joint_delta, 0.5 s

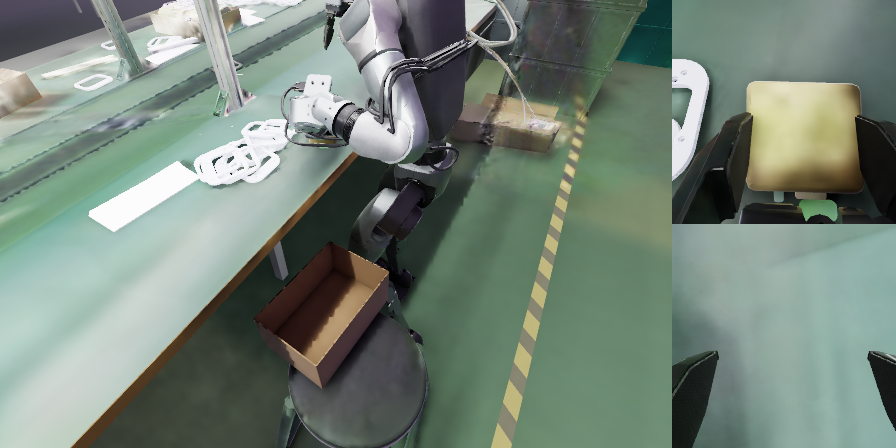R joints -53 -83 35 -28 40 37 61, 227 -121 100, 2 53 -85, 100 -5 -1, 81. L joints 30 32 10 -50 3 24 -64, 121 104 18, 31 -70 -64, -92 -40 -1, 54. Camera -294 632 424, 41 -54 -73, -82 -57 -4

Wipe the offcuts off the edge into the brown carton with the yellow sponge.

R500500500500500500500501 L503516521543487438472458
